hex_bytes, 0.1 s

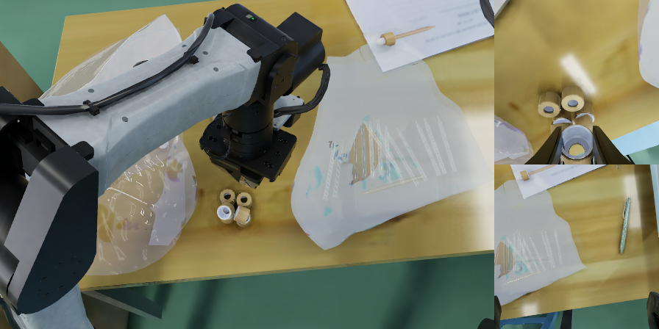R 303 402 264, 2 90 44, 100 0 -4, 98. L -31 625 239, -5 99 -15, 88 -3 -48, 20. Camera 700, -5 92 38, 100 5 0

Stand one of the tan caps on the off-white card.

8008008008008008000008537CF8007F190C80FDC9
